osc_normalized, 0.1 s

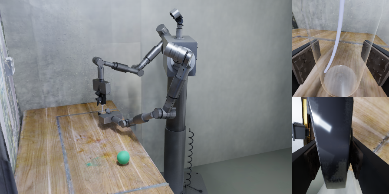R 557 -94 153, 0 0 -100, 71 -71 0, 31. L 556 -95 64, 54 -84 -8, -84 -54 0, 59. Base. Camera 299 1854 899, -3 -94 -34, -100 3 0

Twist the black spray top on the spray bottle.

[0.000, 0.000, 0.000, 0.001, 0.000, 0.201, 0.49, 0.000, 0.000, 0.000, 0.000, 0.000, 0.000, -0.23, 0.000, 0.000, 0.000]
